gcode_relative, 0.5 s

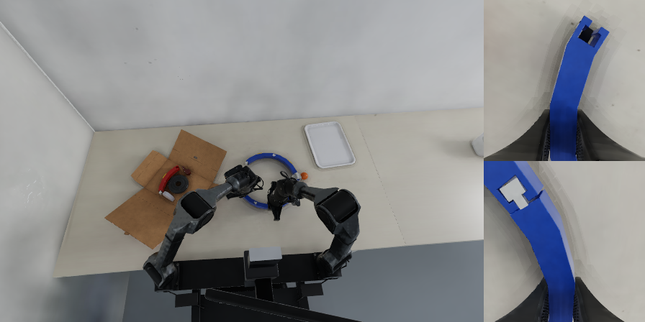R 246 -123 28, 1 18 -98, -100 5 0, 18. L 319 -4 25, 12 6 -99, 47 -89 0, 18. Camera -99 27 1070, 49 -3 -87, -7 -100 0

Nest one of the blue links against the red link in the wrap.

T1 G91 G1 X0.4 Y0.4 Z0.0 A0.0 B0.0 C0.0 S0.0
T2 G91 G1 X-0.8 Y-0.7 Z30.3 A0.1 B0.0 C0.0 S0.0
